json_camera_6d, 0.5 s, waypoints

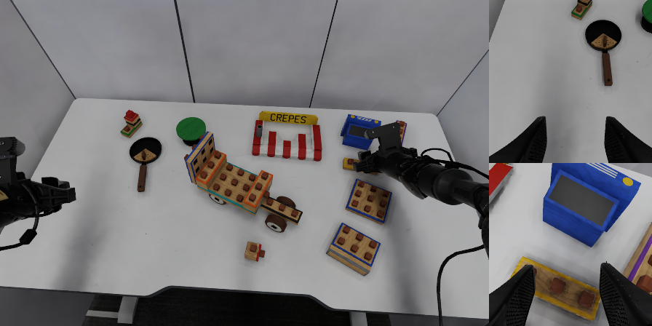R 330 -25 760, -2 -23 97, 97 -24 -4, 47. L -336 45 505, -7 -9 99, 100 -6 7, 42. Camera 695, 0 -56 -83
{"right": {"position": [0.330, -0.025, 0.760], "rotation": [-0.246, -0.941, -0.231, 0.969, -0.244, -0.039], "gripper": 0.047}, "left": {"position": [-0.336, 0.045, 0.505], "rotation": [-0.056, -0.994, -0.098, 0.996, -0.063, 0.068], "gripper": 0.042}}

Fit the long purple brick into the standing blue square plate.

{"right": {"position": [0.403, -0.030, 0.764], "rotation": [0.262, -0.965, -0.021, 0.939, 0.259, -0.225], "gripper": 0.047}, "left": {"position": [-0.338, 0.050, 0.504], "rotation": [-0.073, -0.993, -0.093, 0.994, -0.079, 0.069], "gripper": 0.043}}
